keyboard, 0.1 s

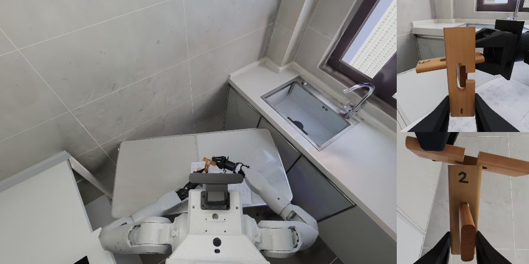R 73 1273 624, -91 1 41, 0 -100 2, 27. L 16 1295 551, 66 3 75, 75 -1 -66, 27. Camera 1445, -2 83 55, 100 2 0

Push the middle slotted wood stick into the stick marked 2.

R> x10 L> d3 s2 x27
